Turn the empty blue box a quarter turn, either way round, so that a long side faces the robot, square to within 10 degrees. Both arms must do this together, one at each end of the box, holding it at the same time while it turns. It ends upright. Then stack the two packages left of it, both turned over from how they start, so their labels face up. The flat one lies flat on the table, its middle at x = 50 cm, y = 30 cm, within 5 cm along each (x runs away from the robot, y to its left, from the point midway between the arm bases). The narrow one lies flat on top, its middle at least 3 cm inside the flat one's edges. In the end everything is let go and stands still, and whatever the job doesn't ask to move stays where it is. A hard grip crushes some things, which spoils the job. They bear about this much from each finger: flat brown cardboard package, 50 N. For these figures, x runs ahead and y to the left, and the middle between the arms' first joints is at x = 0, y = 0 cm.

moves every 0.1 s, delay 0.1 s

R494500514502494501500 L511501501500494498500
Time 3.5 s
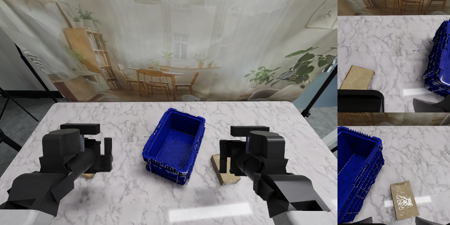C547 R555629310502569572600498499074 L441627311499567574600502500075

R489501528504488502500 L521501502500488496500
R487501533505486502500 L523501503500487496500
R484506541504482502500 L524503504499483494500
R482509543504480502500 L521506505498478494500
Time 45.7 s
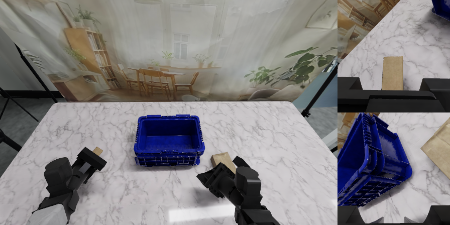C547 R532657306464556575567571479034 L413658322497551586573560467027

R534494512502492497500 L511499522508518513500
R526495508502494497500 L511499517507515511500
R522493509503493497508 L512497519508516511500
R522493511502492497508 L512496522508517512500
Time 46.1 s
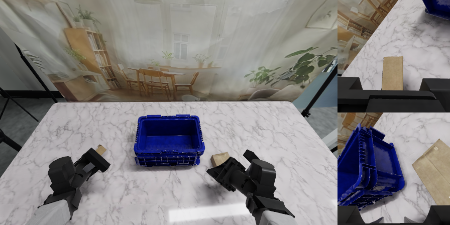C547 R542656310462556573569570482037 L415660327503547588562568461027

R530493518502493496505 L513498526508518514500
R525494513502495496500 L512496521507515511500
R521497514502494496500 L513491528509516513500
R521500515502494497500 L513487535512518514500
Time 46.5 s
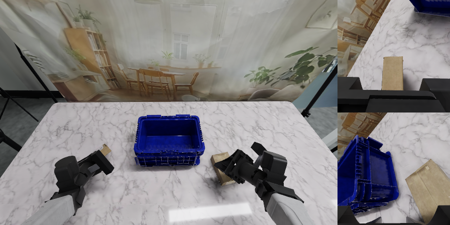C547 R551655316462557573571569484042 L416664330508548587553572455027

R523502519502495498500 L513488538512518514500
R521509514502497497500 L513489537513517514500
R513512509502497498500 L514492532513516513500
R507514506502497498500 L514493529513515512500
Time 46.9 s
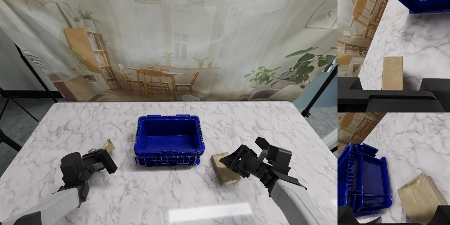C547 R558657321460558571572568485042 L418666338514544589539580454027

R506510507503497498500 L513492525511513510500
R506502508505498497500 L512494519511510509500
R506495508507499496500 L511495514511509508500
R505492508507499496500 L510497511511508507500
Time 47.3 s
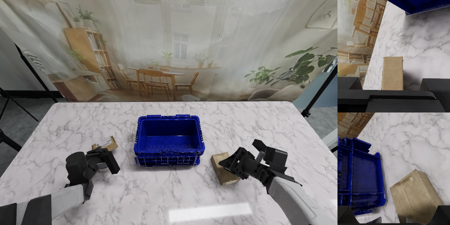C547 R558663321458560568571568484042 L419667343517540590529585457027

R504492508507499497500 L510499507510507507500
R504492507506499497500 L510502504509506506500
R504493506506499497500 L511503503509506506500
R504494505505500497500 L510503502508506506500
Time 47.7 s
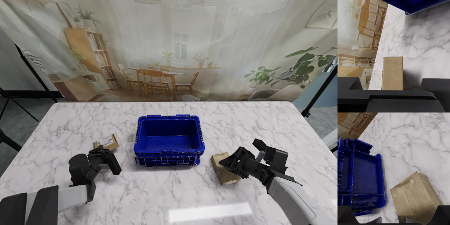C547 R559662322458559569572568486042 L420669345518534592524590463027

R503495504504500498500 L510501501506505505500
R501496502 L509500500504505503500
R500497500 L509499500503504502500
R500498499 L508500500502504502500
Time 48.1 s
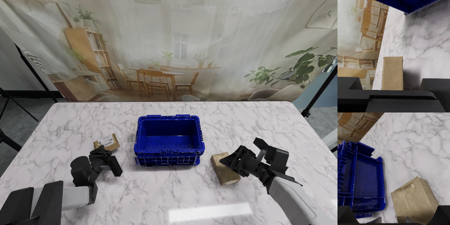C547 R560661323459557571574567489042 L420669346518530594522592466027

R500498498 L508500499502504502500
R500498498 L508500499502504502500
R499498498 L508500499501504502500
R499498498 L506500500501503502500
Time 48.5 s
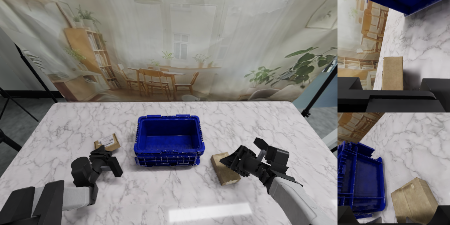C547 R560661324459557571574567489042 L421669345519529594520592467027

R499498498 L504500500
R499499499
R499500498
R499501498
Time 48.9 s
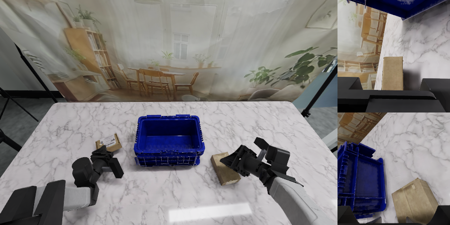C547 R560661324459557572574567489042 L423669345521529593518593467027

R499501498
R499502498
R499502498
R499502498
R499502498
R499502498
R499502498
R499502499
R499502499
R499502499
R499502499
R499502499
hold
R501509504 L499505500499500500514
R504517509 L499510500498500501511
R504526509 L499511500496500502517
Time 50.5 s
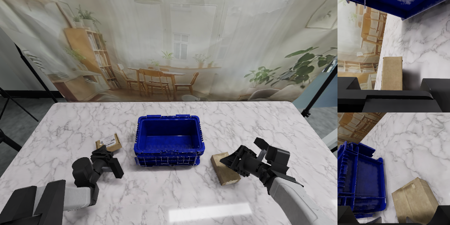C547 R560661323459557572574567489042 L423670346521529593518593467035

R504534509 L499510499494500502505
R504527496 L498508493491500503506
R505517484 L496510486487499503500
R506517469 L494506480488499502500
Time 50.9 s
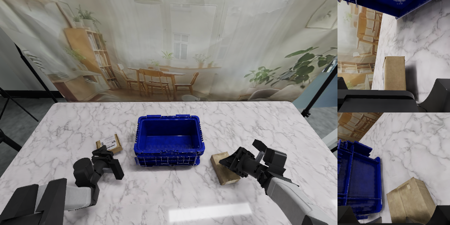C547 R560665324458555572573568491041 L423673345521533592516592463046

R507517456496503499500 L492501476491499502500
R506518457494503499500 L492503477493499501500
R505518456493503499500 L491503475494498501500
R504518453493502499500 L492499475495499500500
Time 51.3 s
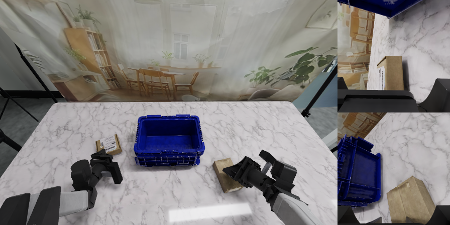C547 R562665314459552575573568493041 L422674339520539590514589458046

R503518449492502500500 L493495473496500500500
R502518445491502501500 L494485473497499498500
R500518445491501501500 L498477472497499497500
R498518445491500501500 L501473471496500496500
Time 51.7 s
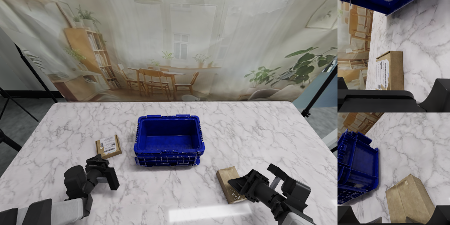C547 R565665302462552577574567492041 L420671332518541590514589457046

R499506464491500502500 L511478470494498491500
R499495482491499502500 L520489467490495485500
R511492499492499502500 L532506466486492478495
R525489511494499500500 L540515467483489474495
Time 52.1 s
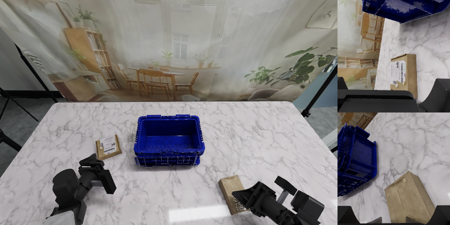C547 R565664292462554575573567489041 L423658326519536591518590460045

R526493513497500499500 L527520474485489479500
R532498514 L522519476485487480500
R534502514 L519517476485485480500
R535502515 L518513478487486482500
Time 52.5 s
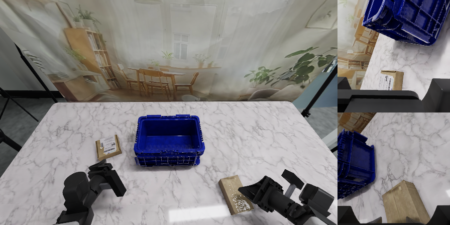C547 R572662295462556573573567486041 L435660321523540589536581454042

R525500513 L525510478488486480494
R512499507 L527512476486484477494
R505499505 L519513479487486482500
R505500505 L520513478487485481500
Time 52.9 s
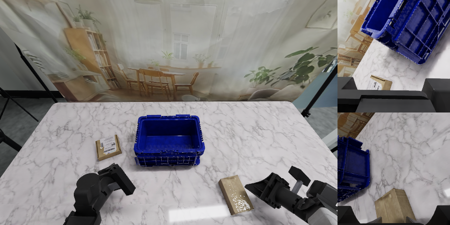C547 R578662298462557573573567486041 L446660317525542587553570452035

R506500506 L522512478486483479500
R506499506 L531510477486482476495
R506500506 L535507478486482475495
R504500504 L532504481487480475500
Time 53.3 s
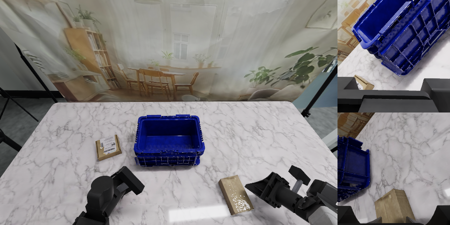C547 R579662298462557573573567486041 L458662312526546585569553450031

R502500502 L531500485487479474500
L533495489489479474494
L534493491489479474494
L535497491488479474500
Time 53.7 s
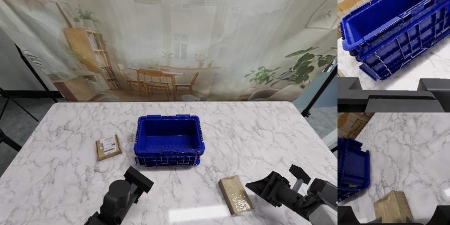C547 R579662299462557573573567486041 L471663307527549583584530455025

L535500490487479474500
L535501490487479475494
L536499491488480475495
L536497493488480474500
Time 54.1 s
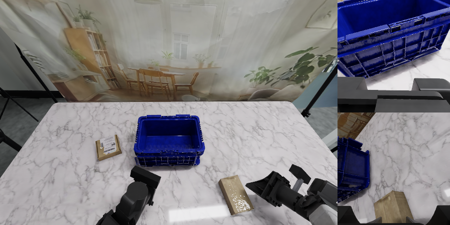C547 R580662299462557573573567486041 L487664303529551581594501466019

L537496494489480474500
L538496495489480474494
L539495495489481475494
L540494496489481474500
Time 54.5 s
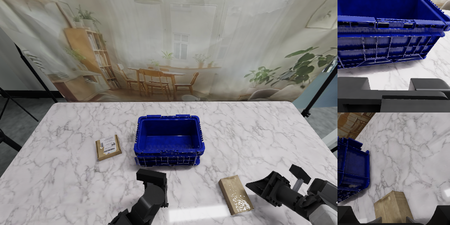C547 R580662299462557573573567486041 L498665300530552580595479478014

L540493496489480474500
L540493496489481474494
L541494496489481474495
L541494497490481474500
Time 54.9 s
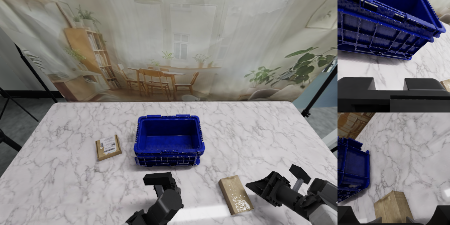C547 R580662299462557573573567486041 L512665297533553578589455493009

L542493497490481474500
L543490497491481473500
L544487499491481472500
L544487500492481472495
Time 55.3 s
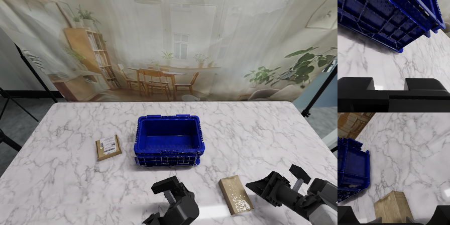C547 R580662299462557573573567486041 L525667293534554577578438510011

L542488501493482473495
L530488504495485479500
L525491507496487482500
L521493510497488484500
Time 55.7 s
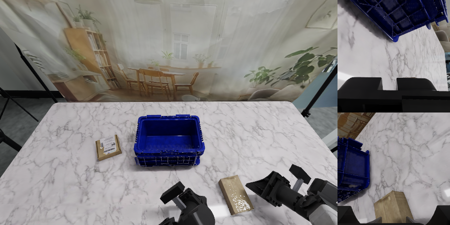C547 R580662299462557573573567486041 L537668291535553577562425523000

L522495510497490486500
L518497509498492489500
L515496511500494491500
L512495512501495493500
